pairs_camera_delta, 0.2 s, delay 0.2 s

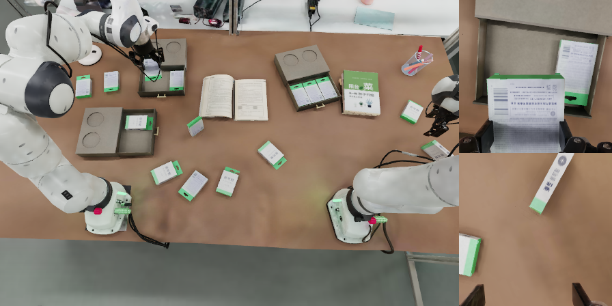R 849 -116 1032, 4 36 93, -34 88 -32, 88. L -353 -391 1097, -1 35 94, 99 -16 7, 66. Camera 1073, 0 -35 -94

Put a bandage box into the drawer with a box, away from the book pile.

R: position x=+96 y=+54 z=-19 rotation rx=+0.9 ry=+7.4 rz=+26.7 grip=-1 | L: position x=-55 y=-21 z=+97 rotation rx=-0.5 ry=+2.6 rz=+7.3 grip=+1
